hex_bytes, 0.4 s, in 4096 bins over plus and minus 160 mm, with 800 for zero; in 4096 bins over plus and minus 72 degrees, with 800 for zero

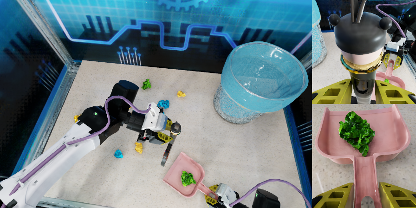R 196 726 -12, -67 56 49, 63 8 77, 25. L 38 504 153, 91 33 -24, -25 -3 -97, 23. Camera 763, -1 89 45, 100 1 0

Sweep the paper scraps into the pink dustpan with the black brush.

7FE7FE8038077FF7FAFFF8028017FB8037FF802FFF
